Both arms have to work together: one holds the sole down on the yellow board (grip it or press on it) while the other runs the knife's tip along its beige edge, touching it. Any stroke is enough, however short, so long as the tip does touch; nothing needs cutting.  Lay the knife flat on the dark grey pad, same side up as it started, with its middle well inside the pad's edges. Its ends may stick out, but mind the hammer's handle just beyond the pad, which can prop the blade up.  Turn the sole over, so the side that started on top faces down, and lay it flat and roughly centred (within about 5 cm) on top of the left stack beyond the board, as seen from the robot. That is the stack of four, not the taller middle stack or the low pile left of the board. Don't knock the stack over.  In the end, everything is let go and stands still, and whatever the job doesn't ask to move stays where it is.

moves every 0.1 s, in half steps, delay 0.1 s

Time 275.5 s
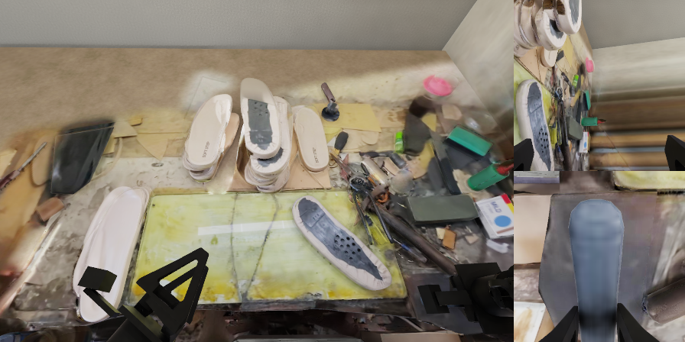C558 R598635259517599500497500600025e664570182 L479590270556511582518402500088e461570118

hold
hold
hold
hold
R507518500
R513532501
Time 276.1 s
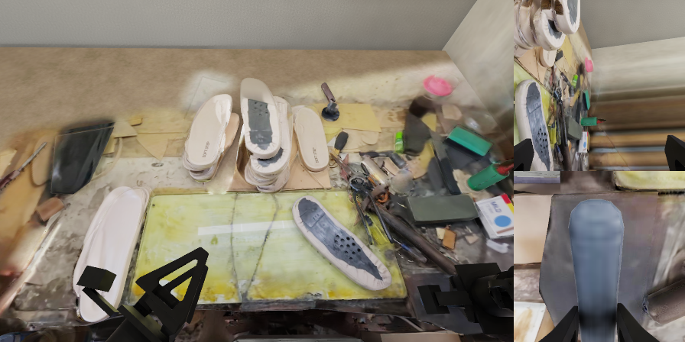C558 R598635259517599501497500600025e663570181 L479590270556510582519402500088e461570118

R515536498
R510530495
R507522497e480516479
R505518499e477518477
R500520493
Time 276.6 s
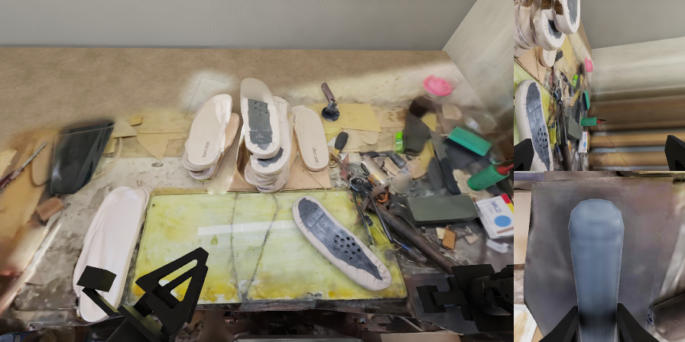C558 R602641260518598501497499600025e662571178 L479590270556510582518402500088e461570118

R498516492
R501514498
R500514500
R498514499e481514489
R498510499498500499514e483512490
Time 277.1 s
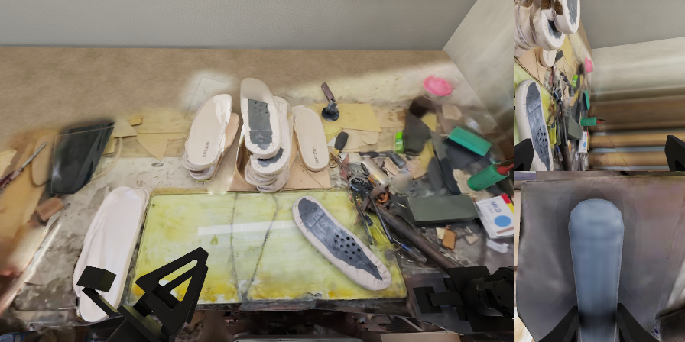C558 R602645260518598501497500600025e659573176 L479590270556510582518402500088e461570118

R495506497
R498502496
R500500500500500500491
R500500500500500500490
R500500500500500500495
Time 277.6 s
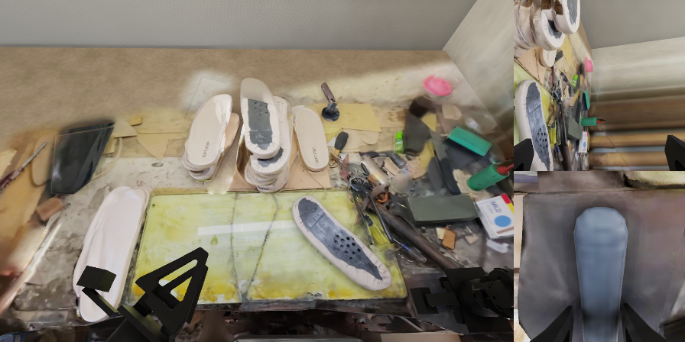C558 R601646259517598500497501600030e657575175 L479590270556510582518402500088e461570118

hold
hold
hold
R500500500500500500518
R500500500500500500518
R500502500500500500510
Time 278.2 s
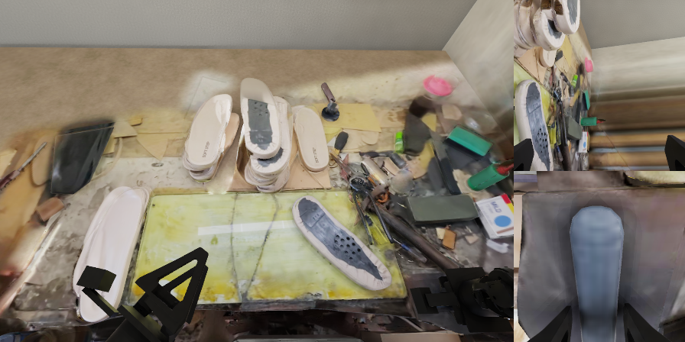C558 R601646259517598500497501600039e657575175 L479590270556510582518402500088e461570118

hold
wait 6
R496460500
R491422499
R479414508503482502500
R471426520504468500500
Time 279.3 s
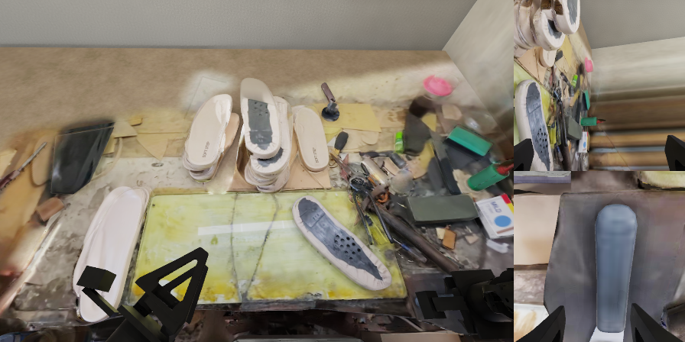C558 R599638257517599498495503600044e659574176 L479590270556510582518402500089e461570118

R455450520504452498512
R441464520503438499512
R435470526504432500513
R437470530507432500508e510494572
R443474529507432500511e515486572
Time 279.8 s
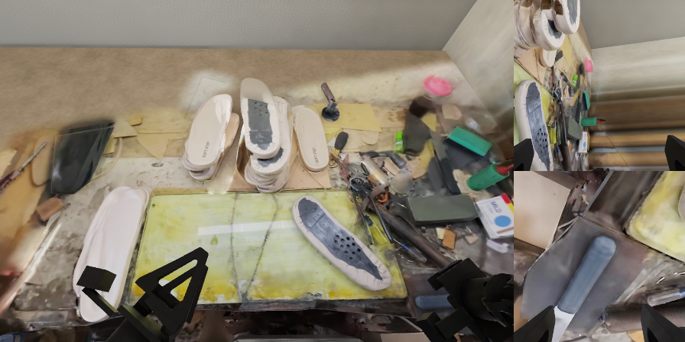C558 R587629260516598507449502586060e662572187 L479590270556510582518402500089e461570118

R451476531505426499508e513484567
R460480534507428500508
R460484532507432500505
R465490523507432500507
R466492521507432500505
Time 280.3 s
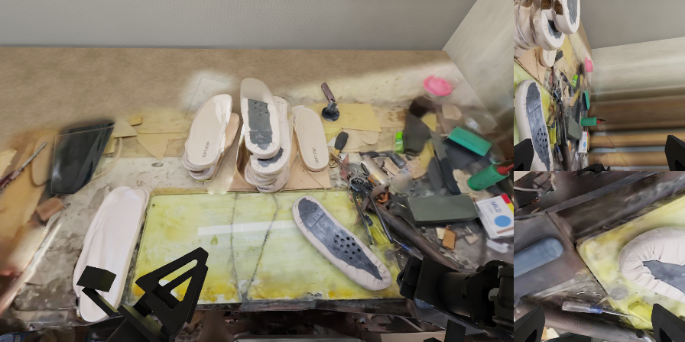C558 R574626264506598518407499538074e664570200 L479590270556510582518402500089e461570118

R474494524508432498507
R476494525508432498505
R476496525507432500506
R479498527507432497505
R482502526507436497507
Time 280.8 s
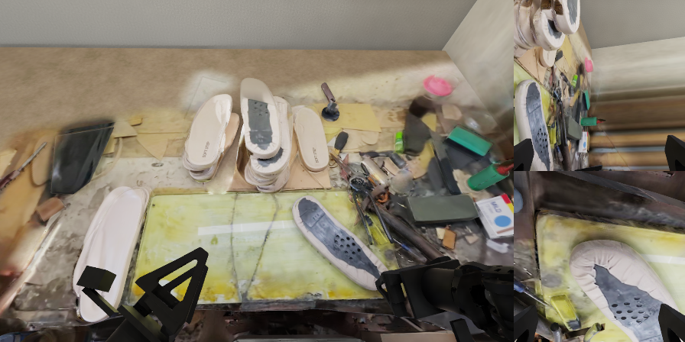C558 R565626268492597523403498474084e667565208 L479590270556510582518402500089e461570118

R480502525507438500505e516460561
R488512521505446499500e517456564
R493520524505446499500e515454568
R501512529507464497500e510468548
R506502525504484498500e504480528
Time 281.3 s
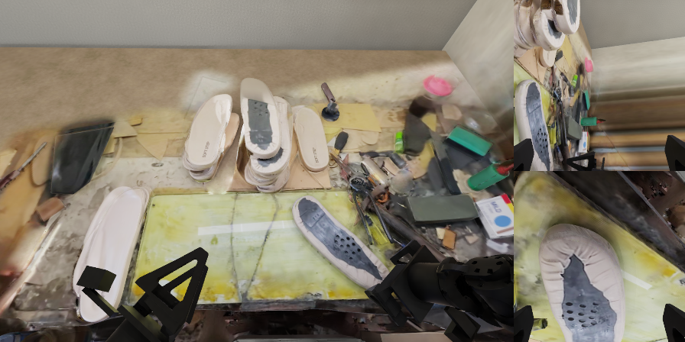C558 R560630270480596519425498434089e669559218 L479590270556510582518402500089e461570118

R506494518
R503496507
hold
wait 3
R500520504
R499540506
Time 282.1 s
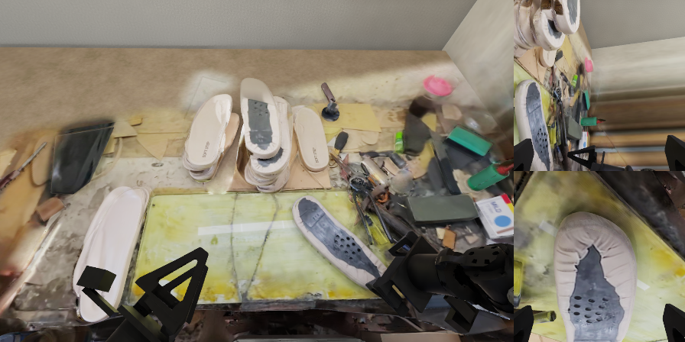C558 R561630273480596520428500431089e670557222 L479590270556510582518402500089e461570118

R497546510e491496530
R489538507e491492539
R489514514
R493504531
R494512522
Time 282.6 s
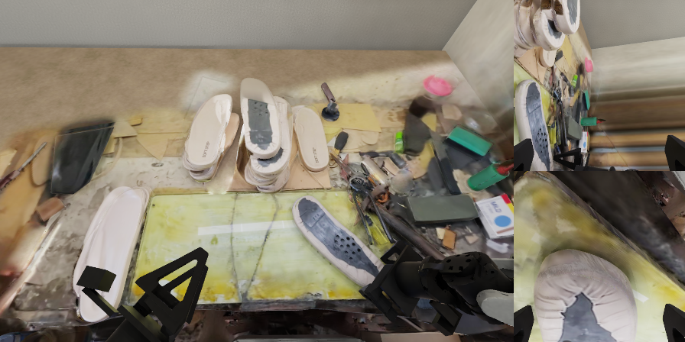C558 R561639272481596518427499431089e669556226 L479590270556510582518402500089e461570118

R493522508e492490533
R491512499e495482539
R493504512e495484535
R493498531
R493506519
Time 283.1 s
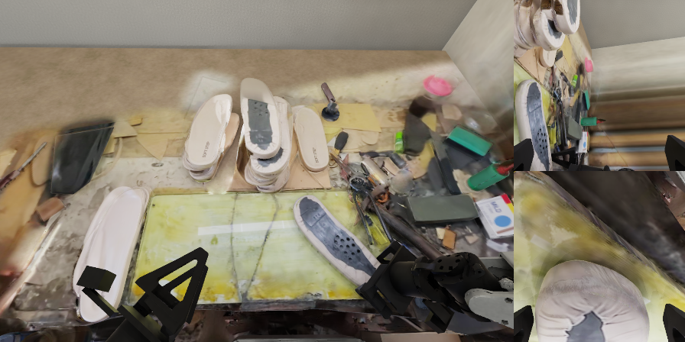C558 R560643273481596519427499431089e668554230 L479590270556510582518402500089e461570118

R492512505
R495514501
R495510501e494498513
R496504500e495496511
R496498502
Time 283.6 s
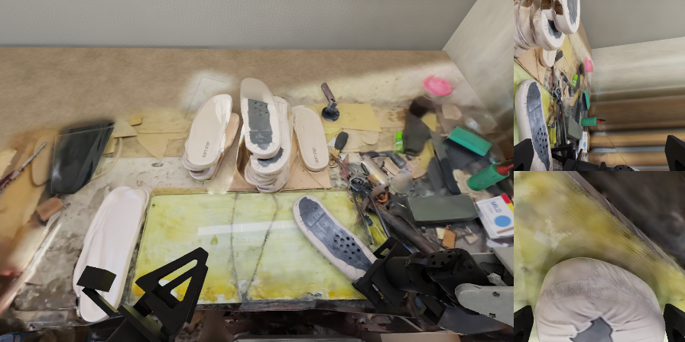C558 R560645275481596520427500431089e667555232 L479590270556510582518402500089e461570118

R496498502
R496500502
R498500503
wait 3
R493498503
R489496507
R490496505
R495498504501498498460
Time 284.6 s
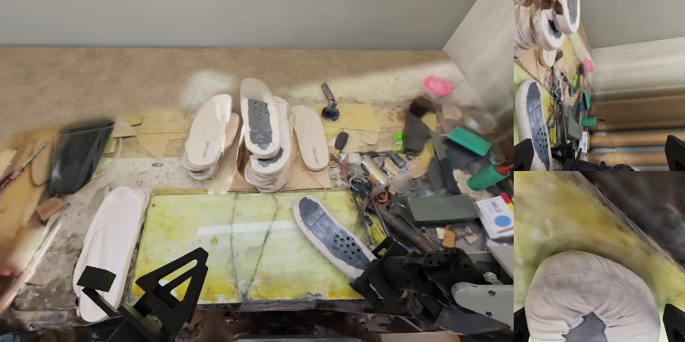C558 R558645275481596519427499431089e666555233 L479590270556510582518402500089e461570118

R502500501501498498460
R502500501500500500460
R502500501500500500460
R503500499500500500460
hold
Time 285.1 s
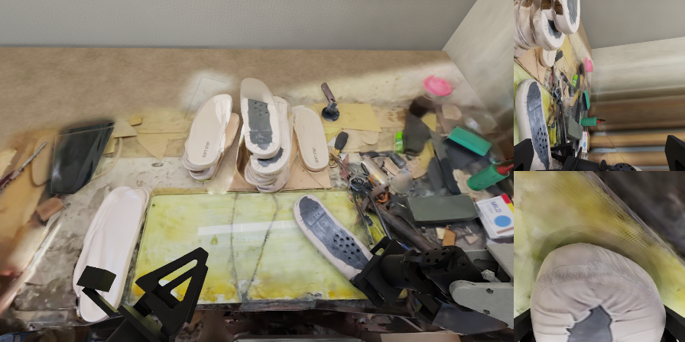C558 R558645276481596520428500431078e665555234 L479590270556510582518402500089e461570118

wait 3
R494488487
R487476476
R483452462
R484434457
R480420464499500506490
R475416471495502511490
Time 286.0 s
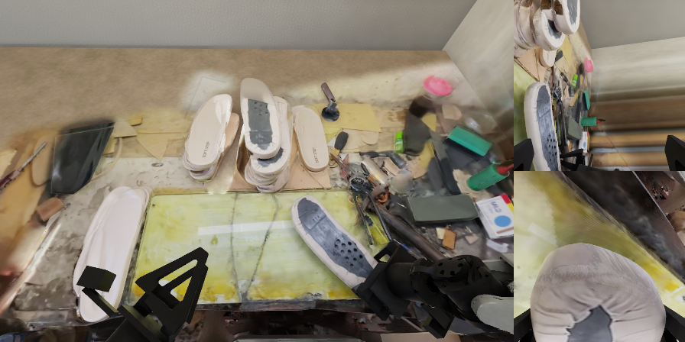C558 R554634270480596520428499431078e667554233 L479590270556510582518402500089e461570118

R463406487490504520490e514468520
R455400496486506527490e513460529
R448392516489506530490
R449390523490506532490
R447414514486508534490
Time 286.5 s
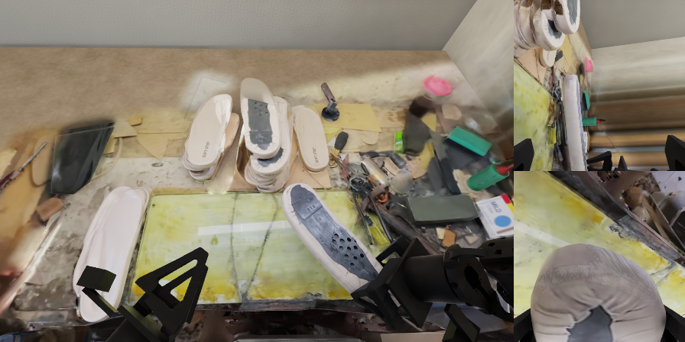C558 R543611267462592509427476435078e669548237 L479590270556510582518402500089e461570118

R443430510483508536490
R439446516482508538490e493496515
R436458520478508540490e489504514
R434470532479510543490
R427478531477510545490
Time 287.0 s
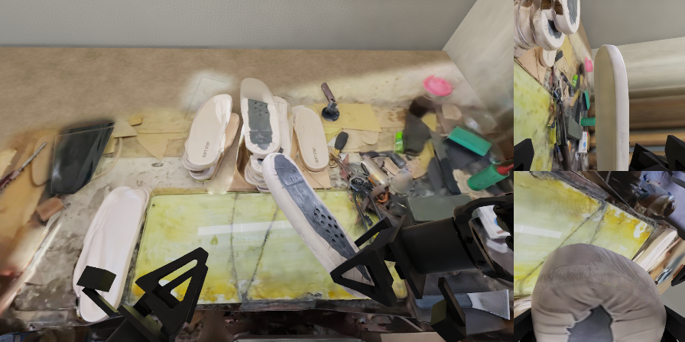C558 R528595271432573499438442448078e668547239 L479590270556510582518402500089e461570118

R423492526474510547490
R422502521473510549490
R421508522473510549490
R419506526473510549490
R416504526473510549490
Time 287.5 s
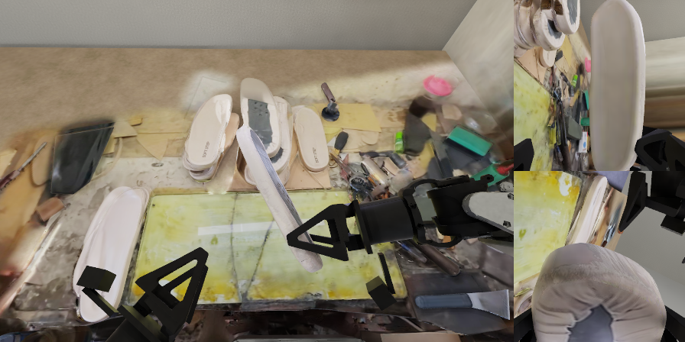C558 R509592279407536494467411468078e659558240 L479590270556510582518402500089e461570118

R416500526472510551490
R415502524472510551490e408584482
R414502525472510551490e400584476
R430504516475508541490
R443504510481506531490
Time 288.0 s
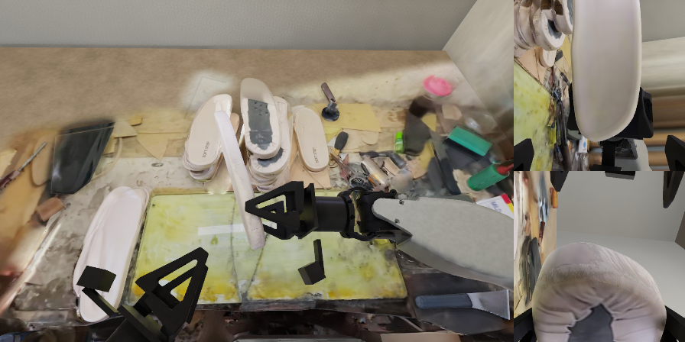C558 R491592288400492499508401491078e640575238 L479590270556510582518402500089e461570118

R467498504491502515490
R489498503
R502496504
R504496505
R501496503
